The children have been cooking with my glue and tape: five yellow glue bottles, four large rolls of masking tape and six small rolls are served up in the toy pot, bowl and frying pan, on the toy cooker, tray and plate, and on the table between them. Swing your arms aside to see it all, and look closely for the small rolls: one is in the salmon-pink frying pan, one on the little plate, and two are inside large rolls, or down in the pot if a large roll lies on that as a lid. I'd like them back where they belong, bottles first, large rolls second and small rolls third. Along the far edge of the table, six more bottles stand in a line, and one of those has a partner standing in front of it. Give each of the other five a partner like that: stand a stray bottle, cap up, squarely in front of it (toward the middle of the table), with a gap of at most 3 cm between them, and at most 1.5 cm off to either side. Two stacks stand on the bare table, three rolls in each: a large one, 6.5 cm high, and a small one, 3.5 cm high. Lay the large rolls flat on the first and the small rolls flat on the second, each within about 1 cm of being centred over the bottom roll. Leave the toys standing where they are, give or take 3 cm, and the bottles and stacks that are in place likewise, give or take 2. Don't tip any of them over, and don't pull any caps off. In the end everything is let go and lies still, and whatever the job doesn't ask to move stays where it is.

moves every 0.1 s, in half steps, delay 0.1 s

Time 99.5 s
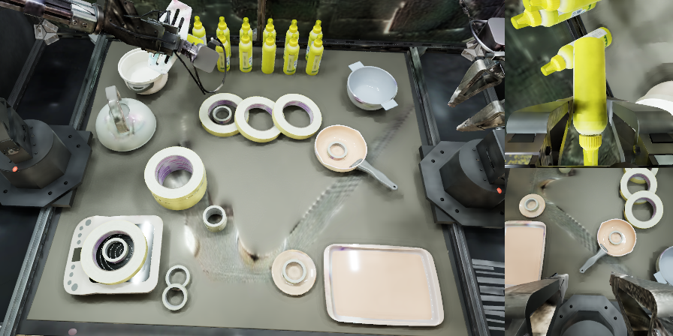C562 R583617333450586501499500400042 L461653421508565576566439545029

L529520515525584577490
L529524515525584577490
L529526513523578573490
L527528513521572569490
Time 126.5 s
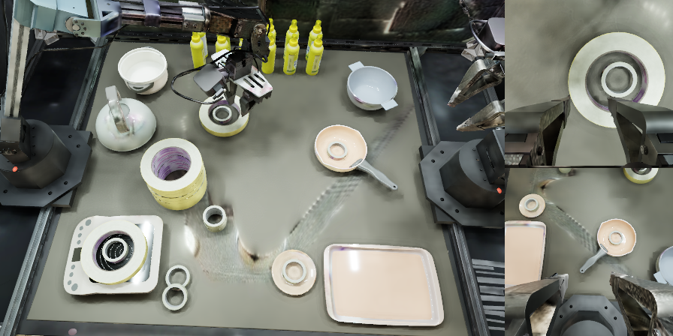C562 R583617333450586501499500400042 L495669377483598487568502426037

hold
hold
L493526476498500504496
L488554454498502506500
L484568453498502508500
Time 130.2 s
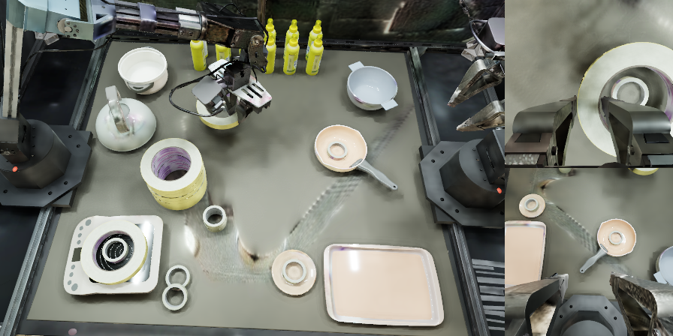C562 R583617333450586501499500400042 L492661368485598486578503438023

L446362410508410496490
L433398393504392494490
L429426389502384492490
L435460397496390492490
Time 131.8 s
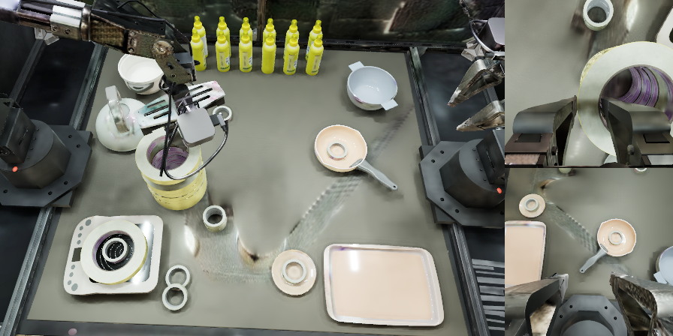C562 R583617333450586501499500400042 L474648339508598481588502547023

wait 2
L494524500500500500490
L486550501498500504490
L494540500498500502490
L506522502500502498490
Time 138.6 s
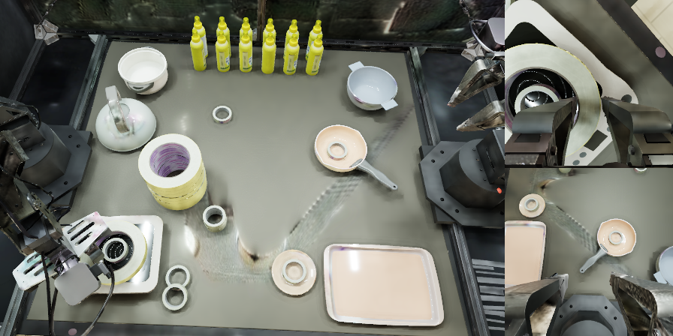C562 R583617333450586501499500400043 L429671285513598483573502568023

L500500500500500500487
L500500500500500500487
L502500500500500500487
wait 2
L508462494496498496490
L515426487492498494490
L524386499490494492490
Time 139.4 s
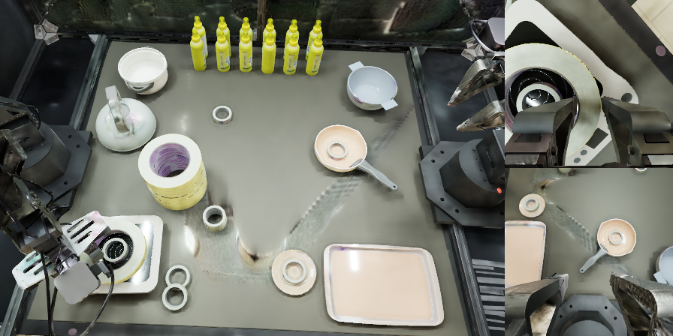C562 R583617333450586501499500400043 L429665285514597482573502568023

L529368513490488492490
L542368542488480493490
L555370560488474491490
L572390579490466490490
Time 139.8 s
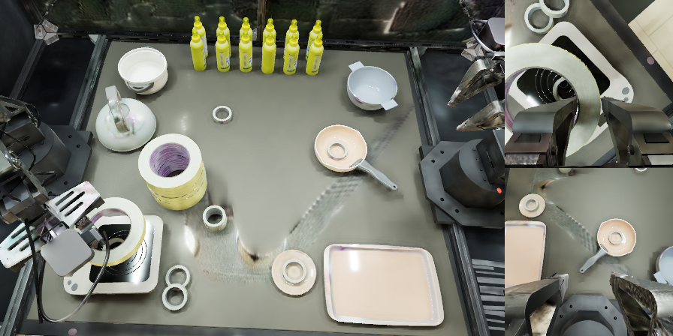C562 R583617333450586501499500400043 L435647292519596480566503575023

L580406589494462492490
L589442600500458498490
L593468604504456504490
L584502596504460510490
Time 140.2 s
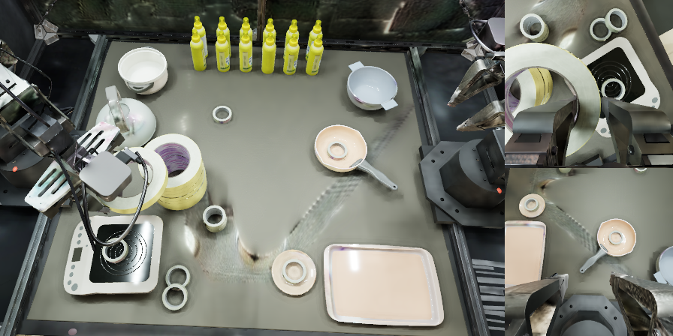C562 R583617333450586501499500400043 L450636309524596485545502589023

L576524589505464512490
L547536556504478510490
L527536529502488504490
L512522503
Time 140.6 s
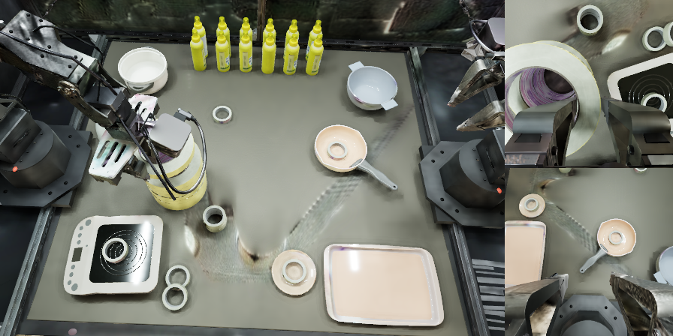C562 R583617333450586501499500400043 L459642322520598492529502596023

L504510500
hold
hold
hold
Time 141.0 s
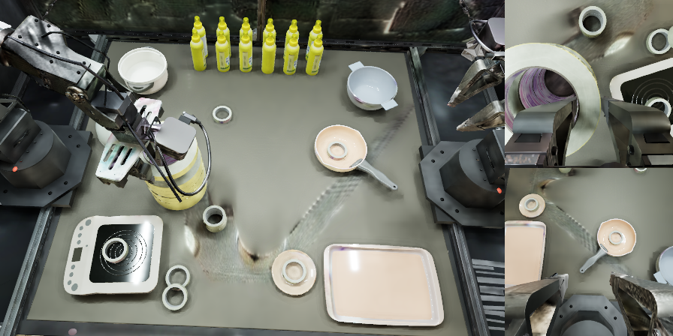C562 R583617333450586501499500400043 L459644322520598492529502596023

hold
L498526502500500502490
L496550506500500504490
L500540502498500502490
L506516496498500496490
L506502494
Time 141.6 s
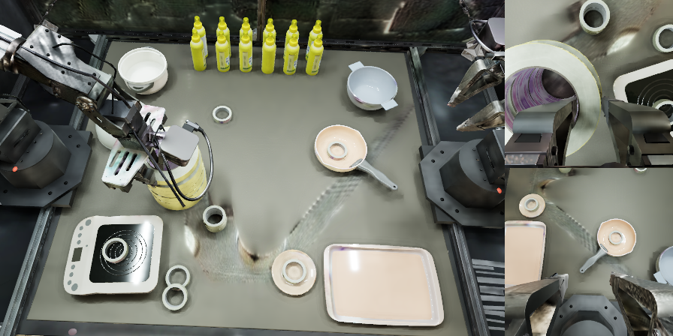C562 R583617333450586501499500400043 L460650322520598491529503596023

L502500496
hold
hold
hold
L498500496
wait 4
L500500498498500500532
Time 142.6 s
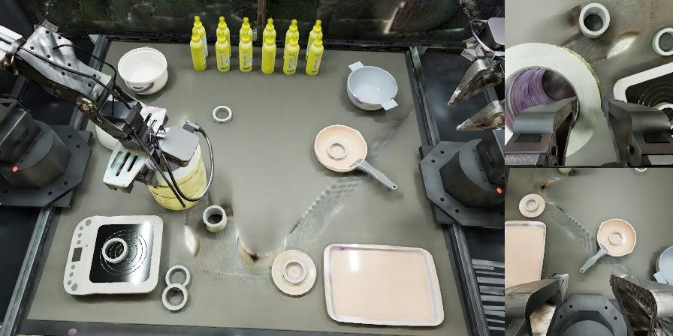C562 R583617333450586501499500400043 L460650322520598491530502595023

L500498496498500500533
L500498500500500500524
L500498502500500500506
hold
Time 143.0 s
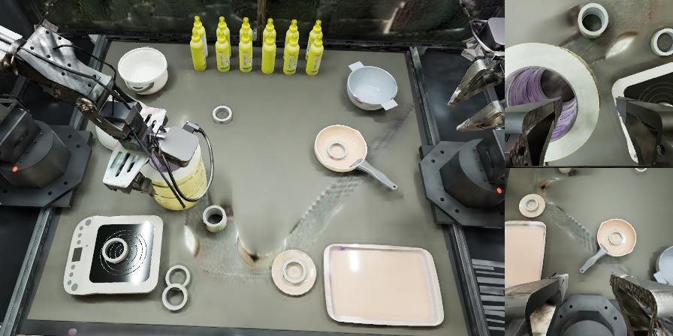C562 R583617333450586501499500400043 L460650322520597491529503596054

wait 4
L504464496498502496500
L508428492498502490500
L483430481498514490500
L457450470498528492500
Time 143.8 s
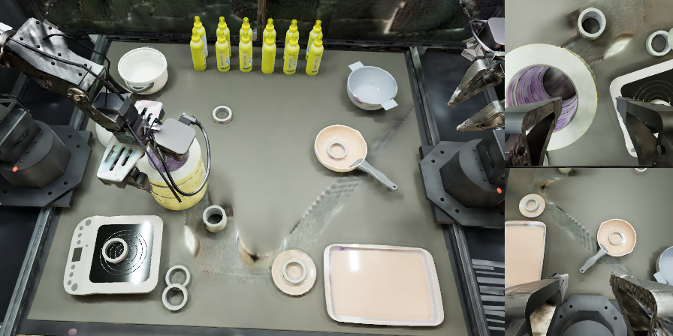C562 R583617333450586501499500400043 L459642321523597489532503595054

L430476445498552490500
L411496428498568490500
L402540418502578498500
L400576416508580508500
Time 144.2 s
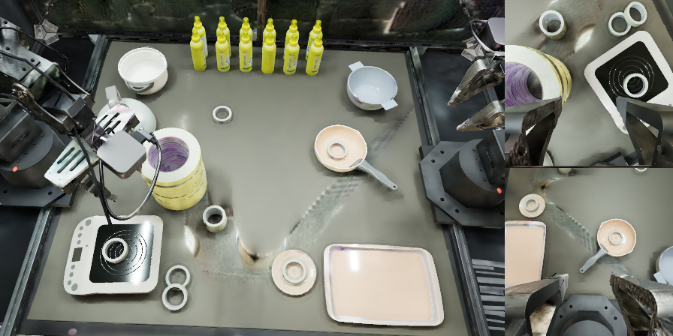C562 R583617333450586501499500400043 L443642308521596480569500572054

L417598430511568512500
L434602445513556513500
L464582466508532508500
L489562480504514504500
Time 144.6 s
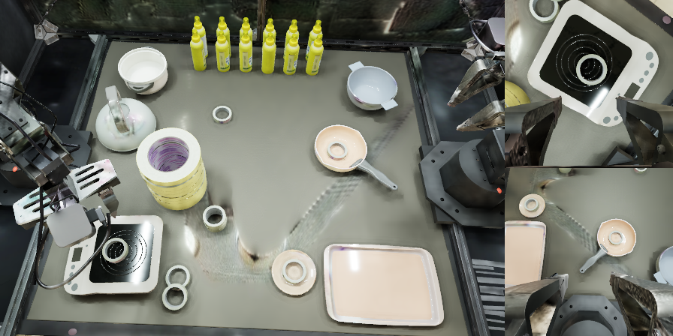C562 R583617333450586501499500400043 L433656299510598480588501548054

L500536490
L498520498
L498510500
L498508498
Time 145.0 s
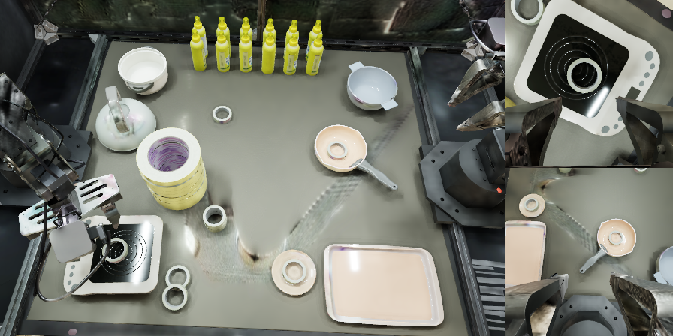C562 R583617333450586501499500400043 L433659298510597480588501547054

L496510500
L498508500
L498506498
L498504500
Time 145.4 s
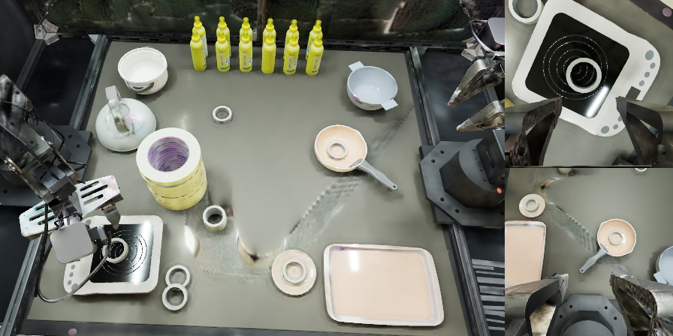C562 R583617333450586501499500400043 L433660298509598481588501547054

hold
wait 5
L515522487
L533544475500500502500
L527556479502500504500
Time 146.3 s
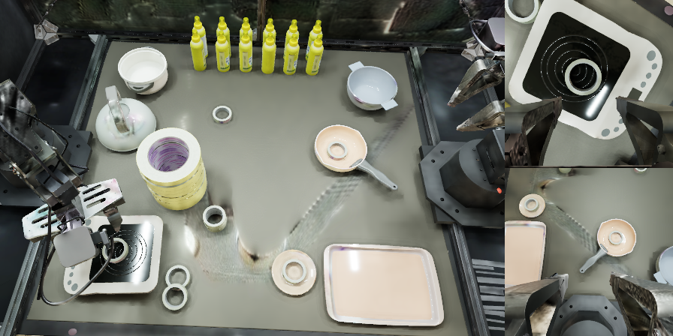C562 R583617333450586501499500400043 L434664297507598482589502546054

L517554487
L516532489498498498500
L515514487496498494500
L512504493
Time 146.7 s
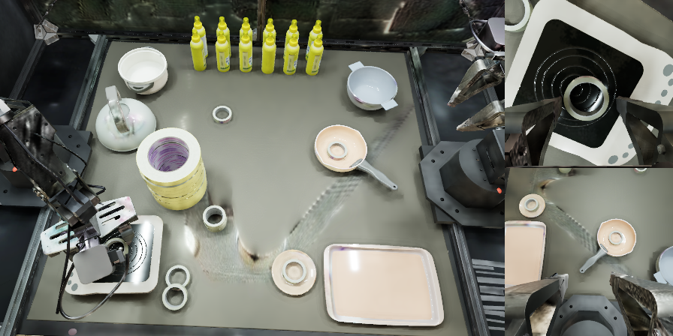C562 R583617333450586501499500400043 L437671294508598481589502546054

L508500498
hold
hold
hold
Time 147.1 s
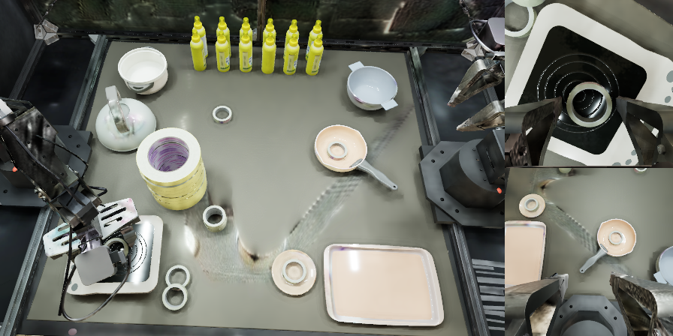C562 R583617333450586501499500400043 L438671294509598481589501546054

L500500502500498502479
L502498500498498500479
L500498502500498500488
L502498500500500500490
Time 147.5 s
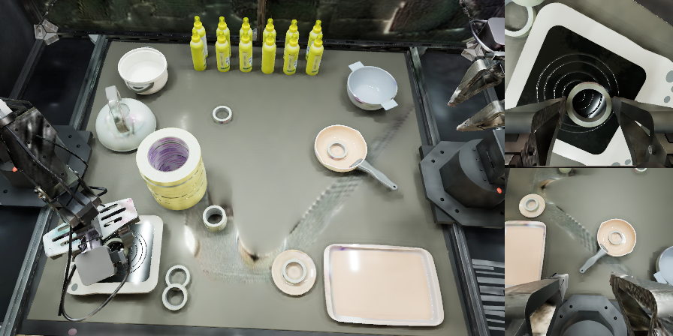C562 R583617333450586501499500400043 L437671294508598480589502546045

L500500502500500500490
L502498500498500500490
hold
hold
L508462498498498496490
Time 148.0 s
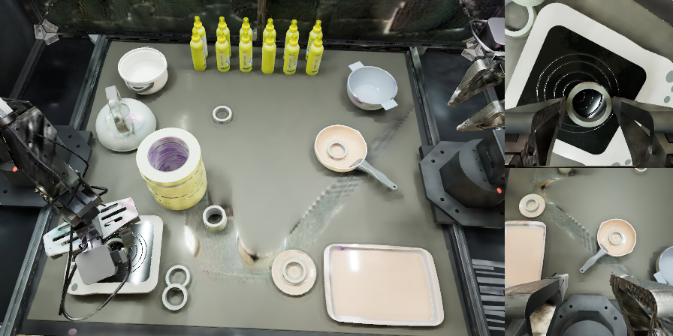C562 R583617333450586501499500400043 L438671294508598480589502546045

L516422493494498492490
L542410504496490496490
L565418517500484500490
L604442537504476504490
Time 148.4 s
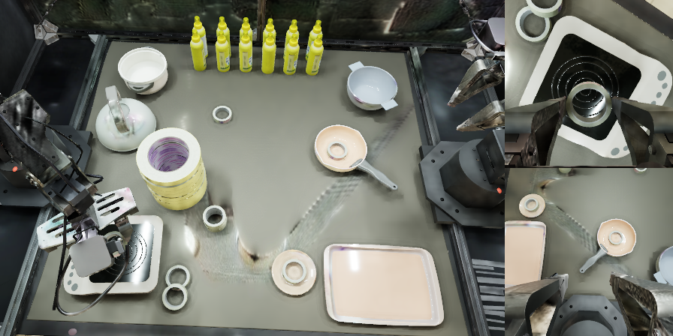C562 R583617333450586501499500400043 L442660295510598480587502550045

L632458548504472506490
L651478555502474504490
L659490559500476500490
L647514554498482496490
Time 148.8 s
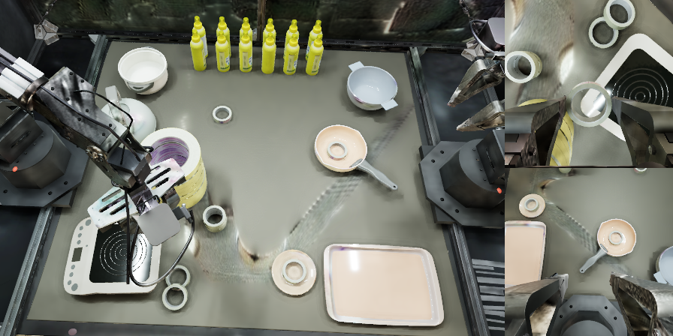C562 R583617333450586501499500400043 L469656307510598484576502565045

L636528546496486494490
L589542526496492496490
L550546508
L522528493
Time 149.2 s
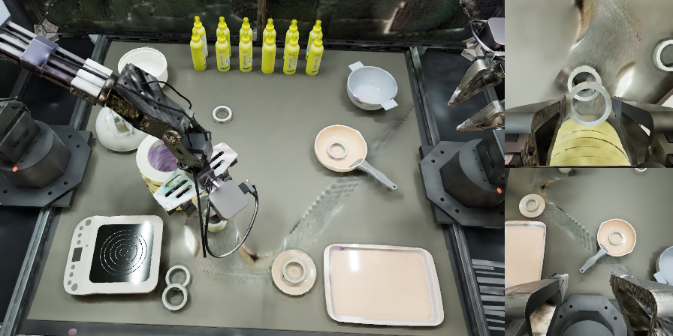C562 R583617333450586501499500400043 L483663313512598484573503569045

L512508491
L506498492
L506496494
L504496494
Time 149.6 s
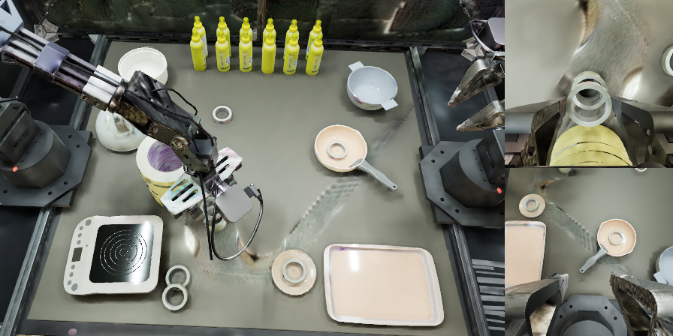C562 R583617333450586501499500400043 L484665312512598484573503569045

L504496494
L504496494
L504496494
L504496496
L504496496
L502498498
hold
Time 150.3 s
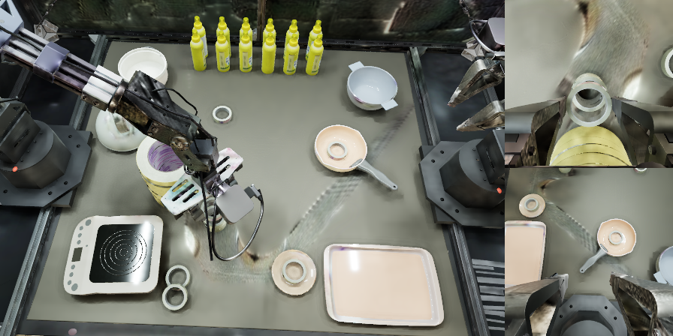C562 R583617333450586501499500400043 L484665312513598483573502568045

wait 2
L492528500502502502490
L484556499502502506490
L490548498502502504490
L500524500500498500490
L500508500
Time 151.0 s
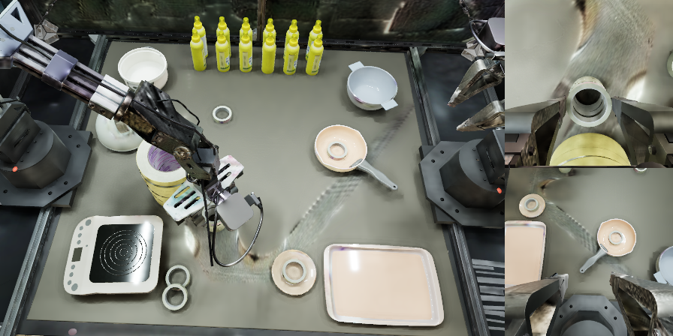C562 R583617333450586501499500400043 L485670311513598483574502568045

L496506502
L492508504
L492506504
L492506504
L492506504
L492506504
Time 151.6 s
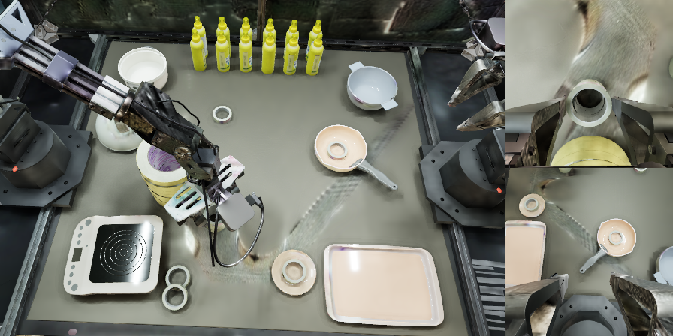C562 R583617333450586501499500400043 L485670311513598483573502568045

L496504502
hold
hold
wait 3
L500500500500500500514
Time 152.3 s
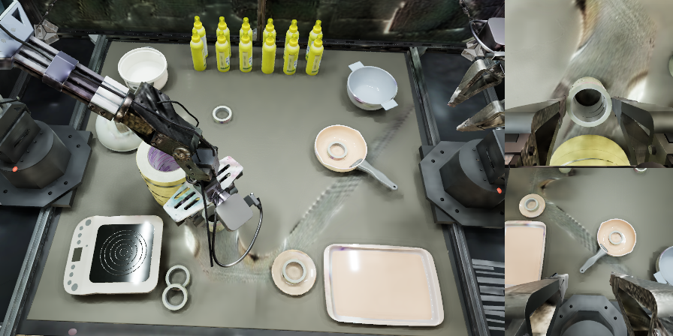C562 R583617333450586501499500400043 L484670311513598483573502568045

L500498500500500500511
L502498500500500498508
hold
hold
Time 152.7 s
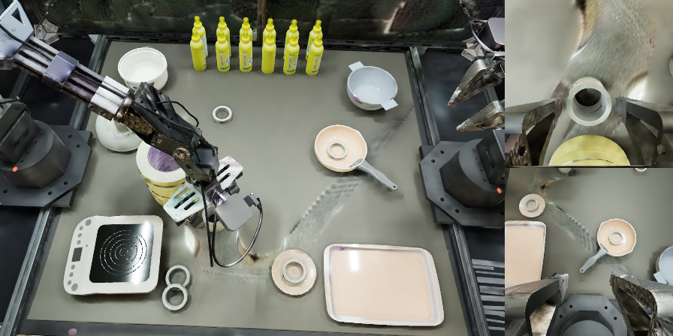C562 R583617333450586501499500400043 L484671311513598483573502568054

hold
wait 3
L510456506500498496500
L518414507498496490500
L531384529497490488500
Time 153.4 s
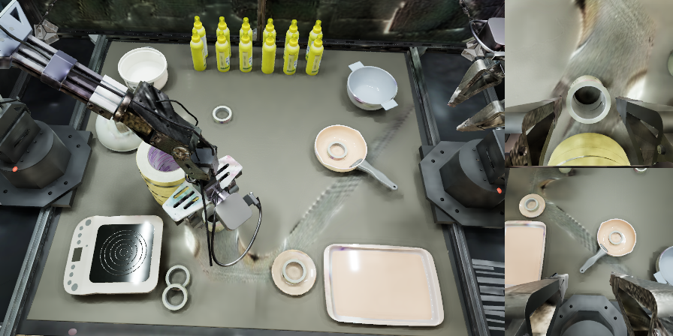C562 R583617333450586501499500400043 L484666312514598483573501568054

L538380550497484486500
L544402592497470488500
L551420622497460488500
L544454646498452492500
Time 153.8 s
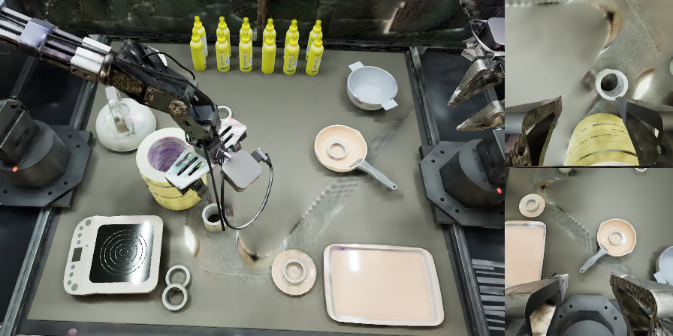C562 R583617333450586501499500400043 L490650325522596485562498578054

L533482657500452496500
L511516656500452502500
L493544654498452508500
L478562647498452510500
